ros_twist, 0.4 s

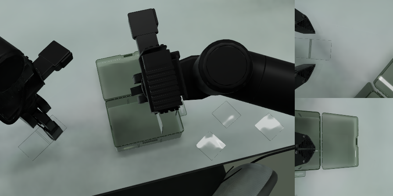R 458 -70 111, 34 -1 -94, -1 -100 1, 1. L 459 182 46, 0 0 -100, -77 -64 0, 65. Camera 149 19 845, 37 -9 -93, -24 -97 0

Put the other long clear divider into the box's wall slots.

right_twist: {linear: {x: 0.000, y: 0.000, z: -0.004}, angular: {x: 0.00, y: 0.00, z: 0.00}}
right_gripper: {position: 0.000}
left_twist: {linear: {x: 0.002, y: -0.002, z: -0.020}, angular: {x: 0.00, y: 0.00, z: -0.06}}
left_gripper: {position: 0.066}
